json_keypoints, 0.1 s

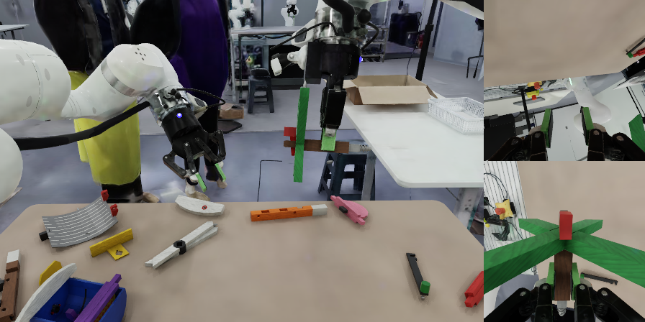R 489 -156 320, -36 11 -93, 92 -10 -37, 21. L 555 57 209, -57 -49 -66, 44 -86 26, 38. Camera -90 -28 567, 90 3 -44, 3 -100 -2
{"right": {"points": [532.1, -169.4, 430.9, 470.6, -154.3, 327.0, 508.0, -158.4, 312.1]}, "left": {"points": [622.3, 116.7, 288.6, 567.4, 32.3, 217.0, 541.6, 82.5, 201.6]}}

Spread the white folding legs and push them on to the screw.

{"right": {"points": [532.3, -169.3, 431.0, 480.1, -155.3, 323.3, 498.6, -157.3, 316.0]}, "left": {"points": [625.2, 120.1, 281.2, 569.7, 44.9, 200.5, 551.6, 98.1, 184.6]}}
